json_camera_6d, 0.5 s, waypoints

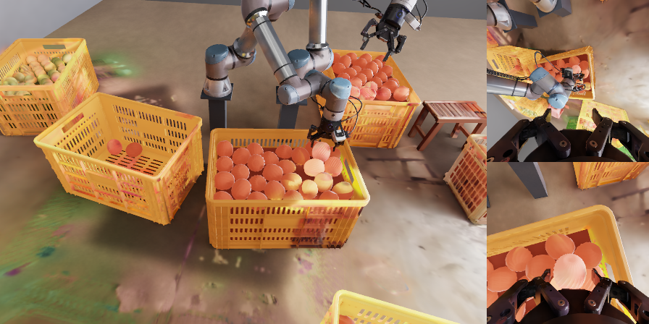R 343 -59 1331, -3 71 70, 96 21 -16, 88. L 468 -384 1110, -45 87 18, 89 44 8, 87. Camera 1199, 3 -71 -70
{"right": {"position": [0.343, -0.059, 1.331], "rotation": [0.263, -0.669, 0.695, 0.964, 0.208, -0.164], "gripper": 0.088}, "left": {"position": [0.468, -0.384, 1.110], "rotation": [0.014, -0.198, 0.980, 0.893, 0.443, 0.077], "gripper": 0.087}}

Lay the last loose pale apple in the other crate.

{"right": {"position": [0.341, -0.041, 1.347], "rotation": [0.257, -0.671, 0.696, 0.966, 0.204, -0.160], "gripper": 0.046}, "left": {"position": [0.467, -0.384, 1.110], "rotation": [0.014, -0.197, 0.980, 0.894, 0.442, 0.076], "gripper": 0.087}}
